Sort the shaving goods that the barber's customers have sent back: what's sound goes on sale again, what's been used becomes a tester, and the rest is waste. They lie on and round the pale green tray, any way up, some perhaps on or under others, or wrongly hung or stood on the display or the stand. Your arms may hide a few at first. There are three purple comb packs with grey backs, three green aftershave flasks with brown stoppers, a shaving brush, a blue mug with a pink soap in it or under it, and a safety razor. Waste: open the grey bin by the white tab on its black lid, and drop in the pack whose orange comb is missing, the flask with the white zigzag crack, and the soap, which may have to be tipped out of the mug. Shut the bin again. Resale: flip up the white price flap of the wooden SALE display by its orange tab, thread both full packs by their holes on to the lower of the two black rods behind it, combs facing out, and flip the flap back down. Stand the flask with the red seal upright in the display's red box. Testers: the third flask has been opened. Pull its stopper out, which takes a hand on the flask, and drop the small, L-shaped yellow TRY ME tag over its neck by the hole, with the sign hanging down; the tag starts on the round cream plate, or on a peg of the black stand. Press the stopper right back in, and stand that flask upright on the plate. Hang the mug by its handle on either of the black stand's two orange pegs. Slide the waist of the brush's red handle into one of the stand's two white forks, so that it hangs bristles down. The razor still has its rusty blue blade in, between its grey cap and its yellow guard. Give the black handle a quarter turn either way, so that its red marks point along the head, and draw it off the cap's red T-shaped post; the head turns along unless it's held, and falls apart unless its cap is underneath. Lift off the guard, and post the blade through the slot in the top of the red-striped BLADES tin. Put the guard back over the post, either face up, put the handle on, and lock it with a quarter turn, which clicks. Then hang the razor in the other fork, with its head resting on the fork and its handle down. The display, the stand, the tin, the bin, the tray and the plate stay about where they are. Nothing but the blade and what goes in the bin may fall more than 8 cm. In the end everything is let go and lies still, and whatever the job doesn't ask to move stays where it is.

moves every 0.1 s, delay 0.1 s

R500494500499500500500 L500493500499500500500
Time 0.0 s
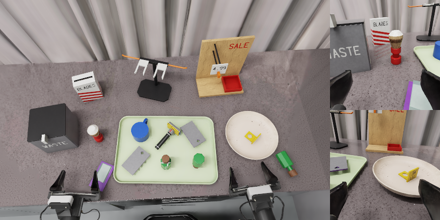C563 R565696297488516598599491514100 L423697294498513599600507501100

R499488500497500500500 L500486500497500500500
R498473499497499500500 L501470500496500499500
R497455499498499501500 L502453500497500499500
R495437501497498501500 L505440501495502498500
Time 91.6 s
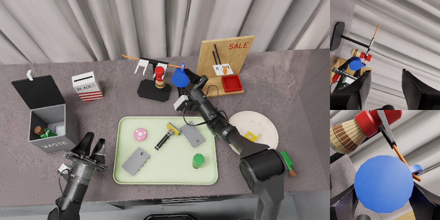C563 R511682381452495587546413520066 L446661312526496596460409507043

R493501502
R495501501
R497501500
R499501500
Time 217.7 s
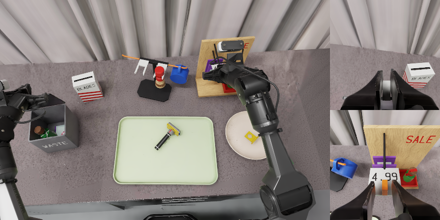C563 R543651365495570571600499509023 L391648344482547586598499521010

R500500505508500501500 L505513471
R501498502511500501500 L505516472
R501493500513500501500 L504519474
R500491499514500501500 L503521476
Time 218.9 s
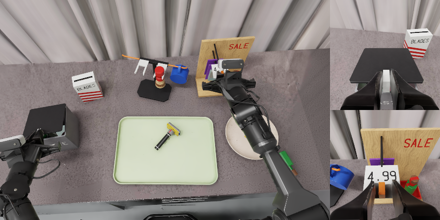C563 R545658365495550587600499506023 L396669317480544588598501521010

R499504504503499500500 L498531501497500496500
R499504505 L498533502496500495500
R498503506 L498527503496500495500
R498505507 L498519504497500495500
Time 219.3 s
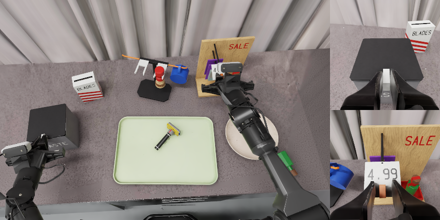C563 R544660366494548588600499507023 L397675315480544587598502521010

R498508507 L498513505498500495500
R498511508 L498513505497500495500
R499512508 L498513505497500495518
R499512508 L498513505497500495517
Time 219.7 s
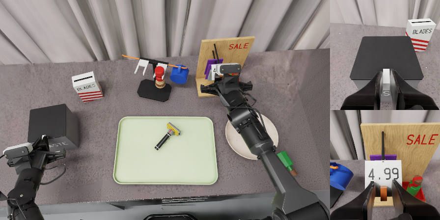C563 R544663367494547588600499507023 L397676315480544588598502521017

R500511508 L499511505497501495510
R500511509 L499507504498501496500
R501510509 L500504502
R501510509 L503500501
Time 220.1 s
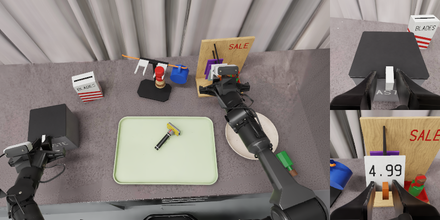C563 R543666369494547588600499508023 L395680316481547586598499522027

R502507507 L504499500
R503506507 L503499500
R503506508 L502498500
R503505507 L501498501
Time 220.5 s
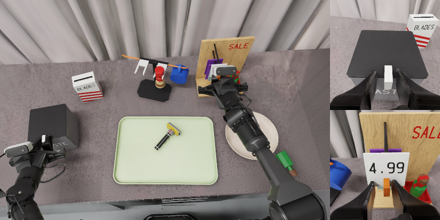C563 R543669370493547588600499508023 L396680316482547586598498521027

R503504508
R503503509
R503502507
R503498506
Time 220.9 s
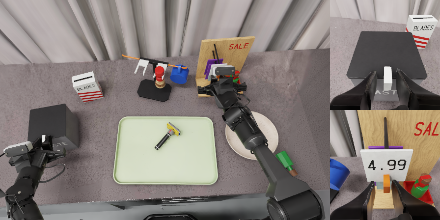C563 R543671372493548588600499508023 L396679316483547587598498521027

R503495504
R504495504
R504495504
R503494503
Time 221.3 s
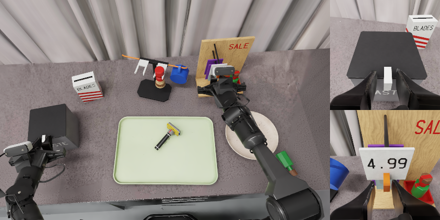C563 R543672372493548588600499508023 L396679316482547587598498521027

R503495503
R502496502
R502496502
R501497501
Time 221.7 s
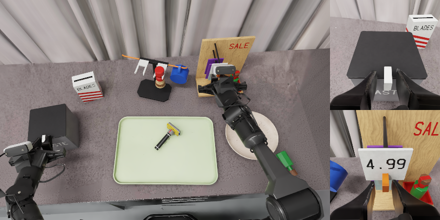C563 R543671373494547588600499507023 L396679316482547586598498521027

R500498501
hold
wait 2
R500496490 L504498493499501499500
R500492479 L510496486499503498500
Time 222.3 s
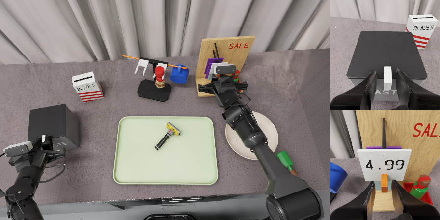C563 R543671373494547588600499507023 L396679316483547586598498521027

R496488469500498500500 L508490479499502499500
R492486463501495499500 L505484475501500501500
R485500461500492498500 L503487482
R479516460499489498500 L504493491
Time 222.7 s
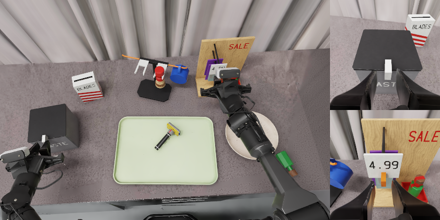C563 R543665365492544590599499510023 L397677310482548586598498521027

R477523465499488498500 L505498497
R474527468499486497516 L504499498
R473529470499485497516 L504499498
R473532471498484497508 L504499499
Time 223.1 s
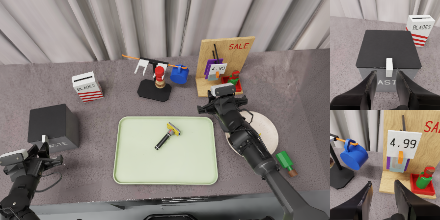C563 R538670354481543588597496523034 L397676309481548586598499522027

R473534471498484497500 L504499499
R473535471497483496500 L502499500
R475533473497485498500
R475534473496484498500
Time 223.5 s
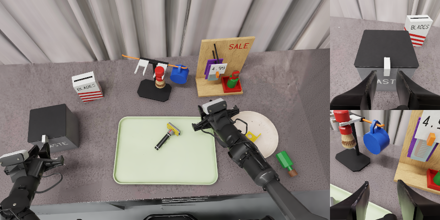C563 R530679346468544584591492540038 L398675309482547586598498521027

R475535472496483498500
R478532474496485498500
R478532474495485498500
R481531476495487498500
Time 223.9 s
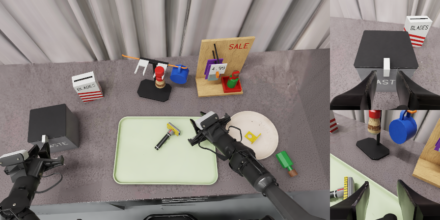C563 R523686338454545576582488556038 L398675309483547586598498521027

R483531478495488498500
R489527483495492499500
R492526486494495499500
R494527488493496499500
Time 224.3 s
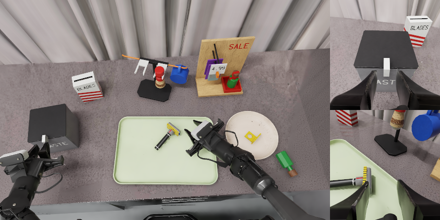C563 R518691332444546569573487568038 L398675309483547586598498521027

R495527490493497498500
R496527491493498498500
R497525492493499499500
R498525492493499499500
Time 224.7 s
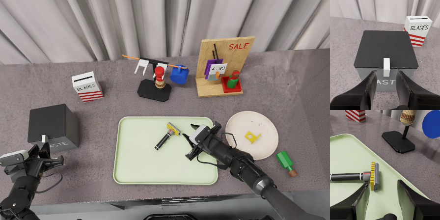C563 R516694329441548565568486572038 L398675309483547586598498521027

R498524492493499499500
R498524492493499499500
R499522494493500499500
R500520495494502500500
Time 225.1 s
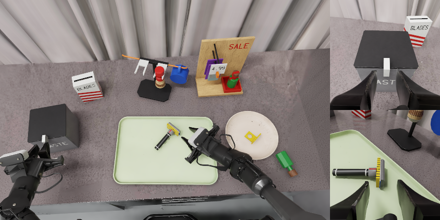C563 R514696327438549562564486575038 L398675309483547586598498521027

R501518497494503500500
R502517498494503500500
R502516498493503500500
R502516498493504501500
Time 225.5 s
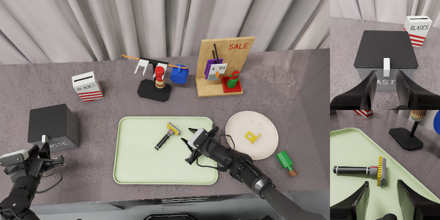C563 R515697327438550561564486576038 L398675309483547586598498521027

R502514498494503500500
R503510499497503500500
R503505501
R501502501
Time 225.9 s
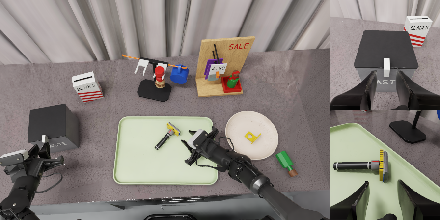C563 R515701326440552561566491574038 L398675309483547586598498521027

hold
hold
hold
hold
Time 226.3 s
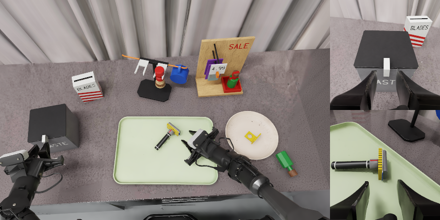C563 R515701326440552561567490574038 L398675309483547586598498521027

R494503507
R489506512
R489504513
R489501513
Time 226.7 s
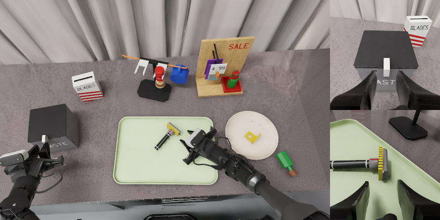C563 R513704328441554560566490574038 L398675309483547586598498521027

R489500511
R489500510
R491498509503499501500
R493495506503499501500
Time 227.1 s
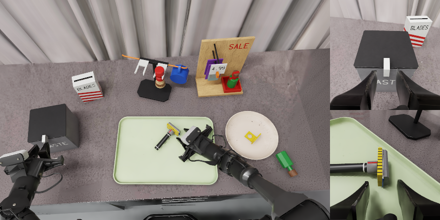C563 R511707331441554560567491574038 L398675309483547586598498521027

R493494506503499502500
R491494506503498502500
R491495506503498502500
R490494506503498502500
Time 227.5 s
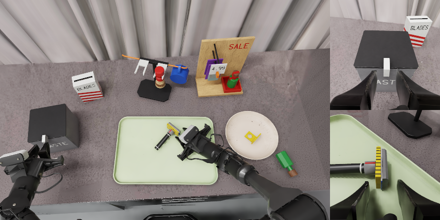C563 R510709333442555560567490574038 L398675309483547586598498521027

R491491504503498503500
R492489503503498503500
R494488502503498503500
R494488502503498503500
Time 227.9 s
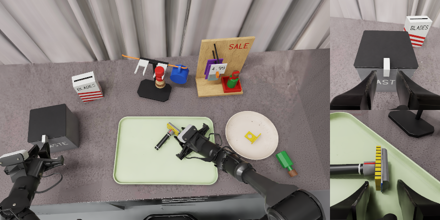C563 R509710333442556560567490574038 L398675309483547586598498521027

R494489501503498503500
R494489501503498503500
R495490501503498502469
R496492500503498502469
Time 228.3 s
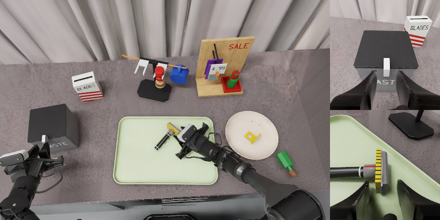C563 R508709334442554560567490574032 L398675309483547586598498521027

R498495500502499501483
R499496500501499501492
R500497499501500500492
R500497500501500501492
